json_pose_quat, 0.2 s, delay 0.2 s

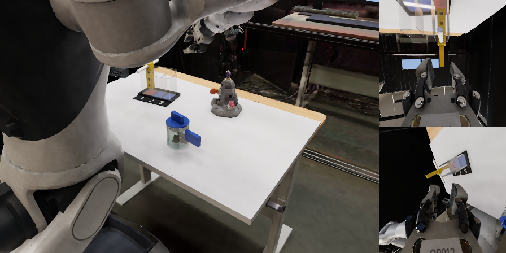R 479 30 219, 20 74 -64, -32 -57 -76, 33. L 428 210 182, 78 15 -61, -19 98 0, 39. Camera -253 -539 490, 67 52 -53, 61 -79 0
{"right": {"position": [0.479, 0.030, 0.219], "rotation": [0.424, -0.885, 0.191, -0.020], "gripper": 0.033}, "left": {"position": [0.428, 0.210, 0.182], "rotation": [0.440, -0.086, 0.893, 0.043], "gripper": 0.039}}

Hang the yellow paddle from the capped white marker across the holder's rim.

{"done": true}
